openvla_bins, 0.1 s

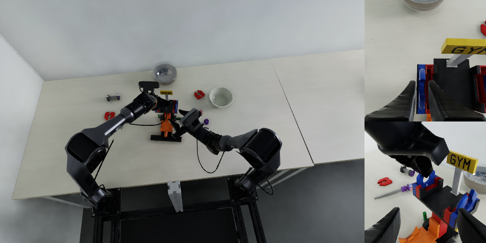R -27 -22 934, -70 -48 53, 69 -63 35, 60. L -127 -91 975, 6 -10 99, 100 5 -6, 13. Camera 998, -1 -47 -88

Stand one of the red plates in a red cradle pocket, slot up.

128 128 128 128 128 128 156 127 127 120 128 128 128 35
